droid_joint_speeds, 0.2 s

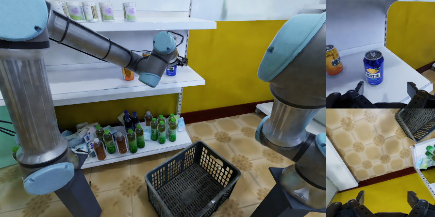R joints 45 -127 111 -96 -70 -41, 375 -547 929, 49 0 -87, 1 100 1, 88. L joints -135 -101 -112 -5 122 -200, 464 26 820, 84 -11 -52, -15 -99 -2, 88. Camera -347 15 1086, 82 7 -57, 9 -100 0

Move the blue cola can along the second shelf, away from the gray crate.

[0.00, 0.00, 0.00, 0.00, 0.00, 0.00, 0.00, 0.05, -0.21, -0.03, 0.47, 0.14, 0.04, 0.00]
